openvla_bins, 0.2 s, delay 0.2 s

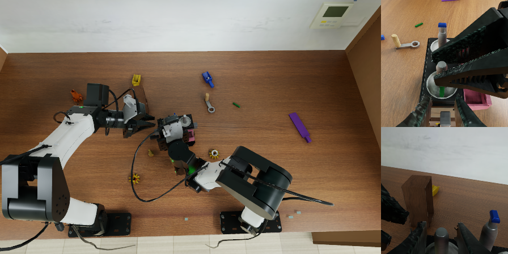R -84 -22 801, -36 -79 49, 93 -32 17, 27. L -132 -18 791, 87 5 48, 18 89 -42, 23. Camera 878, 2 -43 -90

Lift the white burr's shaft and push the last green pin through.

128 128 128 128 128 128 75 128 128 128 128 128 128 64
